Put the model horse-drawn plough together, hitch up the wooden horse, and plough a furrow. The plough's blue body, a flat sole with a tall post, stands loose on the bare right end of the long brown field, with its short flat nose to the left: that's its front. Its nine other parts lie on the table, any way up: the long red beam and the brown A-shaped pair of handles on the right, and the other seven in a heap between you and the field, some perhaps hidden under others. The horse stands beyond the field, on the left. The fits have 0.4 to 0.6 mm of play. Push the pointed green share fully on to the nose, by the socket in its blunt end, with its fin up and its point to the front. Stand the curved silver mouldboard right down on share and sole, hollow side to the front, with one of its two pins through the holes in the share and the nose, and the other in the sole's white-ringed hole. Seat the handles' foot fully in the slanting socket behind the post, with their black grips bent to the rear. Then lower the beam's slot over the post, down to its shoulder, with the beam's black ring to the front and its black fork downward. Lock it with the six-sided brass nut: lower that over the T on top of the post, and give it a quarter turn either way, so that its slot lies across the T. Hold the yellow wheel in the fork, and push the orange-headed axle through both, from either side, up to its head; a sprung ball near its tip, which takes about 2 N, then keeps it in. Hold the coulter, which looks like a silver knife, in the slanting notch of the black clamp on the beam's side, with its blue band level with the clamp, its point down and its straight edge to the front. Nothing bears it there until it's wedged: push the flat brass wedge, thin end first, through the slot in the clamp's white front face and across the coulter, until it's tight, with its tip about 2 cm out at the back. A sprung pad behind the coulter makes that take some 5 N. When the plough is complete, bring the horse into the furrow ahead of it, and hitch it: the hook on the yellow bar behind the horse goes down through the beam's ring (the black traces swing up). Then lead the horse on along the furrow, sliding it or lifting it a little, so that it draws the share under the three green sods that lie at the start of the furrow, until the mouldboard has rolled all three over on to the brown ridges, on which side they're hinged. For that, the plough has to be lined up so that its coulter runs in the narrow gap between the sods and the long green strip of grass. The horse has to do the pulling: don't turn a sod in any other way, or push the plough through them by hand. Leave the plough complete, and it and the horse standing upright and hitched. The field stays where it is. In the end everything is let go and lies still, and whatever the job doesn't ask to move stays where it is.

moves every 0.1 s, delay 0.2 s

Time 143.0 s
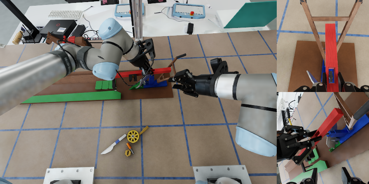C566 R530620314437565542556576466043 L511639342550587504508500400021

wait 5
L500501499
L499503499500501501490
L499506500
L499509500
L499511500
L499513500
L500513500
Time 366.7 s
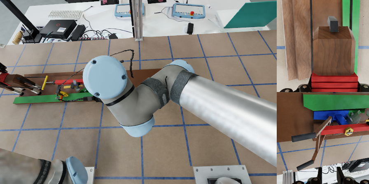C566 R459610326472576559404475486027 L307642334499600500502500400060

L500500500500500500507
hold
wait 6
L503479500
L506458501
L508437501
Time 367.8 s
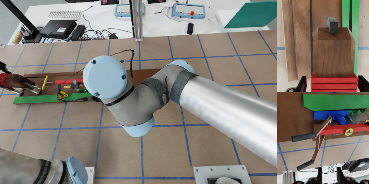C566 R459610326472576559404475486027 L307642334499600500502500400084

L509422501
L508437501
L506454501
L504473501
L502485501
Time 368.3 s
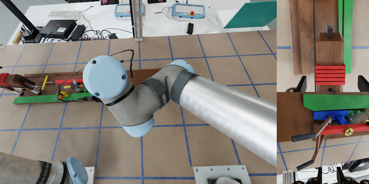C566 R459610326472576559404475486027 L309626334500600500502500400084

L501492501
L500495501
L500497501
hold
hold
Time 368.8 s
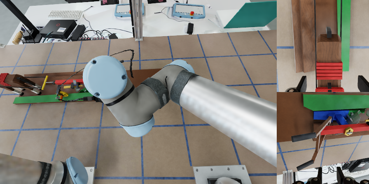C566 R459610326472576559404475486027 L309621334499600500502500400084

hold
hold
hold
hold
hold
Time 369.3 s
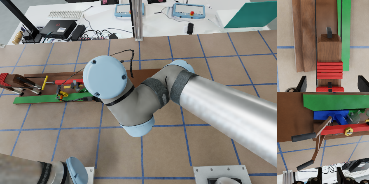C566 R459610326472576559404475486027 L309621335499600500502500400084

hold
hold
hold
hold
hold
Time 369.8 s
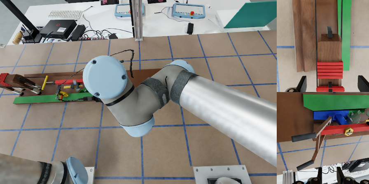C566 R459610326472576559404475486027 L309621335499600500502500400084

hold
hold
hold
hold
hold
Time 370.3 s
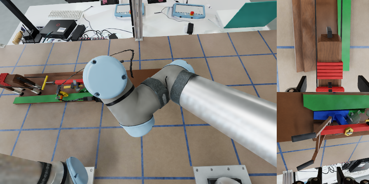C566 R459610326472576559404475486027 L309621335499600500502500400084

hold
hold
hold
hold
hold
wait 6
done
